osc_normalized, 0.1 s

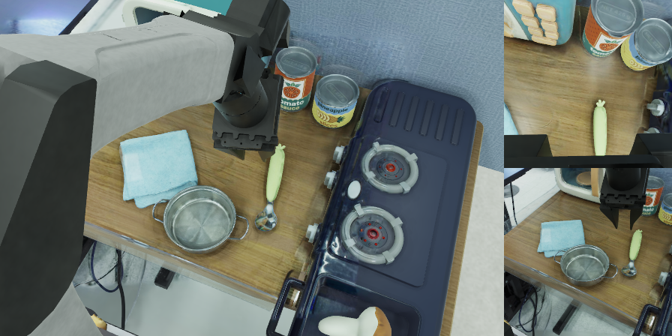R 350 -35 76, 41 -2 -91, 20 -97 11, 28. Camera 23 -163 603, 49 20 -85, 37 -93 0

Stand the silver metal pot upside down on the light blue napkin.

[-0.047, 0.079, -0.001, -0.061, 0.039, -0.031, 0.36]
